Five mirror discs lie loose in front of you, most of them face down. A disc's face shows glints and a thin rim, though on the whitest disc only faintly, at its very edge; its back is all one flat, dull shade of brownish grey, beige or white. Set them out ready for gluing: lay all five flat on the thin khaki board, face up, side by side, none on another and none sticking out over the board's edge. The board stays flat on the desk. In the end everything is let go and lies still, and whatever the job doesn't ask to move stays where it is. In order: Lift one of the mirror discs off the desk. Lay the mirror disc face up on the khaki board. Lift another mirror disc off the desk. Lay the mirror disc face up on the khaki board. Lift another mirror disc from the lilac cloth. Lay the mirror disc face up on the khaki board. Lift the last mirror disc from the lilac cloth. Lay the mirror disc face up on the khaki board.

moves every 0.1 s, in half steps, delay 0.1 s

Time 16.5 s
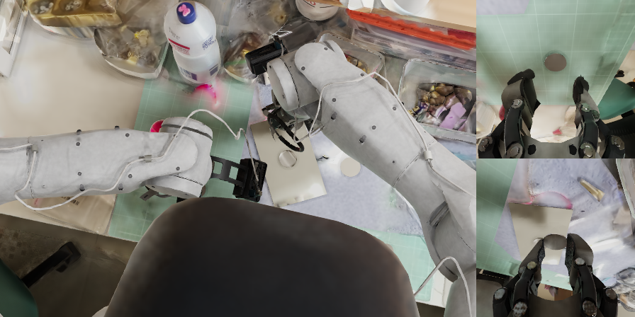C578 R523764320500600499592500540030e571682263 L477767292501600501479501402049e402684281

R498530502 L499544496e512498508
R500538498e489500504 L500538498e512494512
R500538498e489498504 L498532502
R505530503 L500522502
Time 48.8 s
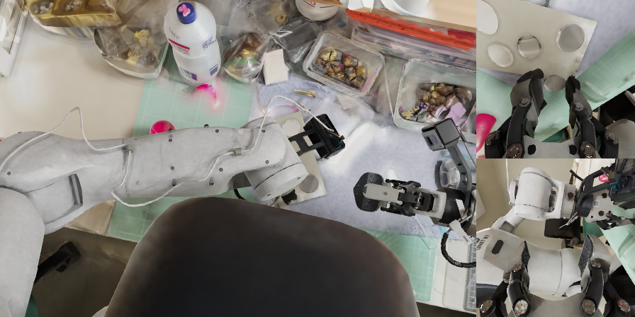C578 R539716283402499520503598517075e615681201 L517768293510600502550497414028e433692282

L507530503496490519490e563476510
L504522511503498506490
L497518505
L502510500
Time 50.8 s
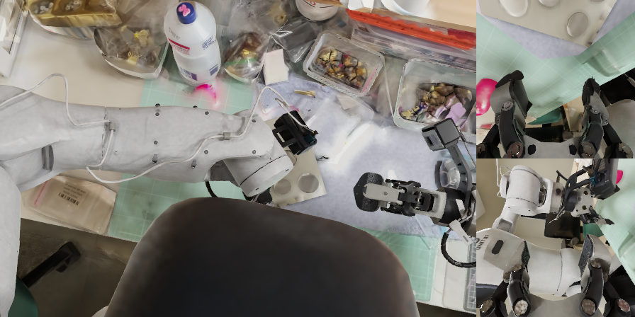C578 R539716283402499520503598517075e615681201 L498759292501600501555500416075e422675292

L442488493
L433488491
L442490495e449468498
L442488493e451464497
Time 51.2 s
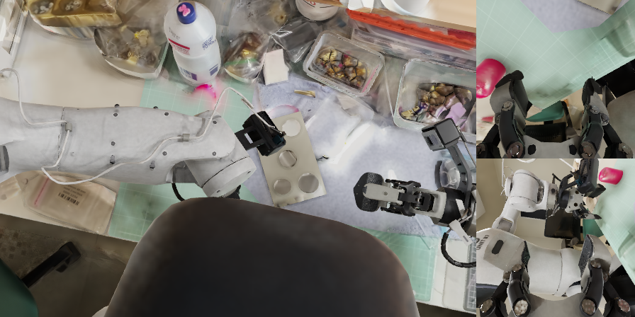C578 R539716283402499520503598517075e615681201 L486757290501600500555500416075e411671291

L434484495
L440488493
L447486492
L449484492
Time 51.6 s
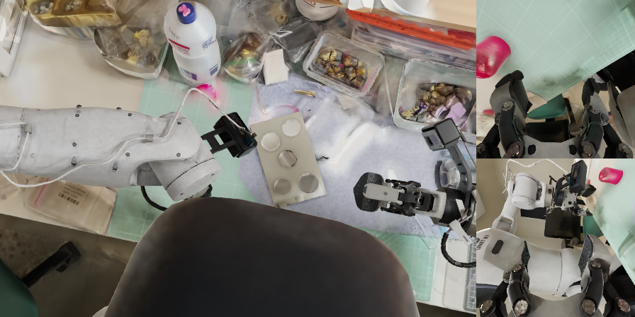C578 R539716283402499520503598517075e615681201 L476755290501600501555500416075e402666289

L450484493
L470490494
L479488496
L479484496e483472495
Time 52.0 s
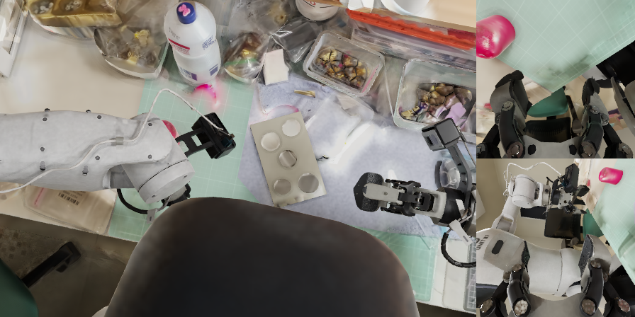C578 R539716283402499520503598517075e615681201 L469752289501600501555500416075e394663286

L479484496e483470495
L483486497
L487490496
L491494498
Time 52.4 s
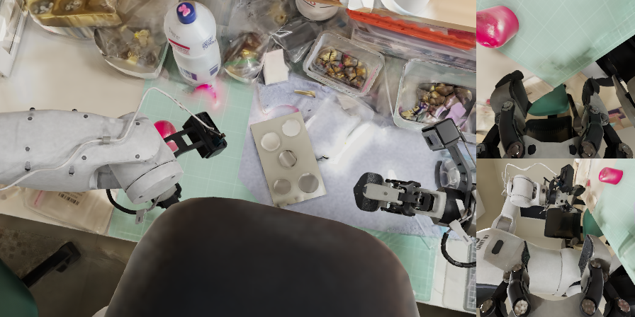C578 R539716283402499520503598517075e615681201 L465749289501600501554501416075e391659285

L493494497
L493492495
L491488496
L493488495e494478501
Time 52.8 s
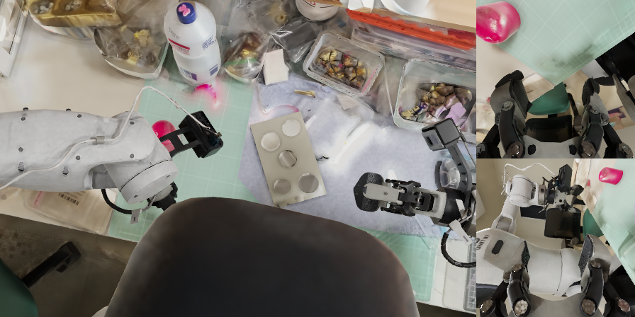C578 R539716283402499520503598517075e615681201 L464748288500600501554501416075e390658284

L495492497e498480502
hold
hold
hold
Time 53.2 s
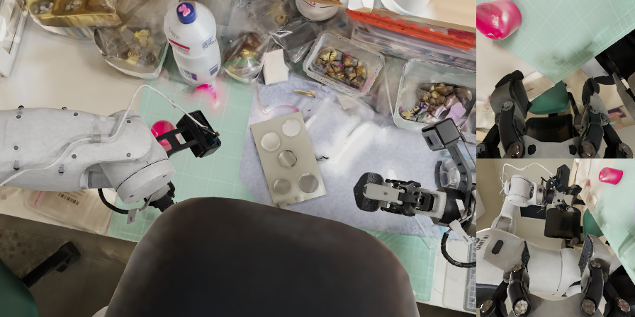C578 R539716283402499520503598517075e615681201 L463747288501600501554501416075e389656284

hold
hold
hold
hold
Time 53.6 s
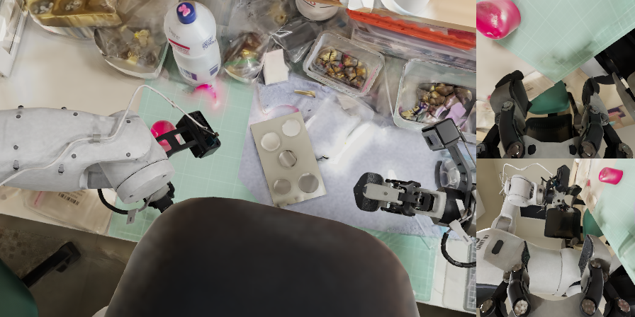C578 R539716283402499520503598517075e615681201 L463747288501600501554500416075e389656284

hold
hold
hold
hold
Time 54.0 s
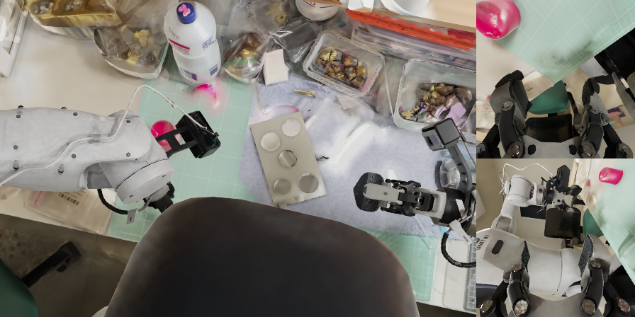C578 R539716283402499520503598517075e615681201 L463747288501600501554500416075e389656284

hold
hold
hold
hold
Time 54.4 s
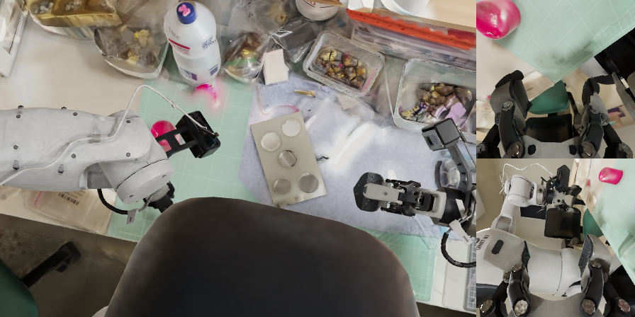C578 R539716283402499520503598517075e615681201 L463747288501600501554500416075e389656284

hold
hold
hold
hold
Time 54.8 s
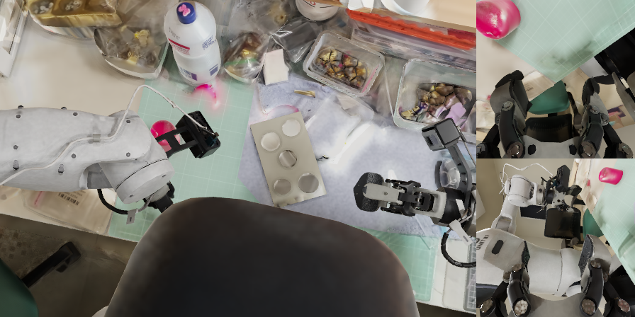C578 R539716283402499520503598517075e615681201 L463747288501600501554500416075e389656284

done
